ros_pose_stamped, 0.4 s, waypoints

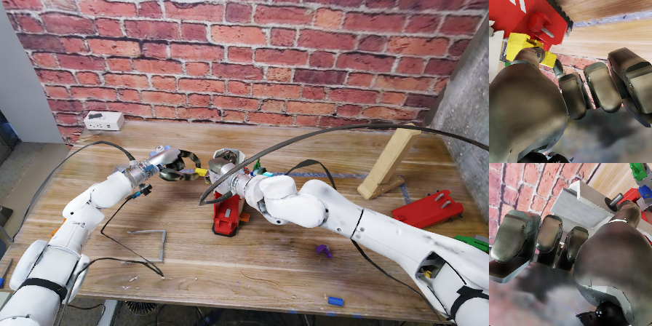R 634 52 199, 84 -11 -53, -15 -99 -2, 83, tips -11 -116 249, -11 -217 249, 12 -136 156, 36 -137 150, 50 -146 133. L 683 165 123, 4 -79 -62, 100 -1 8, 14, tips -37 158 225, -37 183 224, -16 150 130, 6 152 125, 21 163 111. Camera 35 -25 880, 68 4 -74, 7 -100 0
right_pose: {position: {x: 0.6342, y: 0.0523, z: 0.1991}, orientation: {x: 0.871, y: -0.071, z: 0.485, w: 0.026}}
right_gripper: {position: 0.0825}
right_thumb: {thumb_x: -0.0112, thumb_y: -0.1156, thumb_z: 0.2485}
right_index: {index_x: -0.0106, index_y: -0.2168, index_z: 0.2490}
right_middle: {middle_x: 0.0121, middle_y: -0.1363, middle_z: 0.1558}
right_ring: {ring_x: 0.0361, ring_y: -0.1373, ring_z: 0.1498}
right_little: {little_x: 0.0499, little_y: -0.1459, little_z: 0.1327}
left_pose: {position: {x: 0.6830, y: 0.1651, z: 0.1230}, orientation: {x: 0.651, y: 0.620, z: -0.284, w: 0.333}}
left_gripper: {position: 0.0142}
left_thumb: {thumb_x: -0.0374, thumb_y: 0.1583, thumb_z: 0.2253}
left_index: {index_x: -0.0374, index_y: 0.1833, index_z: 0.2236}
left_middle: {middle_x: -0.0160, middle_y: 0.1500, middle_z: 0.1303}
left_ring: {ring_x: 0.0058, ring_y: 0.1517, ring_z: 0.1248}
left_little: {little_x: 0.0209, little_y: 0.1632, little_z: 0.1110}

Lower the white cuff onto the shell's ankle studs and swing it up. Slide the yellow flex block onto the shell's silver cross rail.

right_pose: {position: {x: 0.6332, y: 0.0523, z: 0.1970}, orientation: {x: 0.873, y: -0.069, z: 0.482, w: 0.027}}
right_gripper: {position: 0.0392}
right_thumb: {thumb_x: -0.0113, thumb_y: -0.1155, thumb_z: 0.2485}
right_middle: {middle_x: 0.0121, middle_y: -0.1362, middle_z: 0.1559}
right_ring: {ring_x: 0.0361, ring_y: -0.1373, ring_z: 0.1497}
left_pose: {position: {x: 0.6840, y: 0.1546, z: 0.1247}, orientation: {x: 0.651, y: 0.619, z: -0.285, w: 0.335}}
left_gripper: {position: 0.0000}
left_thumb: {thumb_x: -0.0375, thumb_y: 0.1581, thumb_z: 0.2255}
left_index: {index_x: -0.0375, index_y: 0.1836, index_z: 0.2237}
left_middle: {middle_x: -0.0160, middle_y: 0.1499, middle_z: 0.1304}
left_ring: {ring_x: 0.0058, ring_y: 0.1517, ring_z: 0.1247}
